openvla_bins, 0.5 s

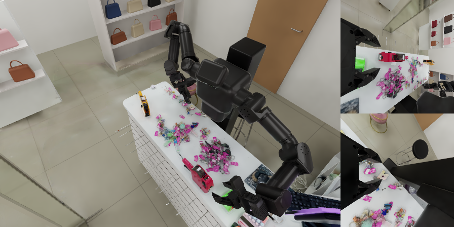R 156 -105 1575, 44 64 63, -8 73 -68, 61. L 254 400 1033, -44 5 90, 78 -47 41, 79. Camera 1177, 0 -66 -75

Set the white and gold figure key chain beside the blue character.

148 152 106 128 164 140 154 128 128 128 128 128 128 198
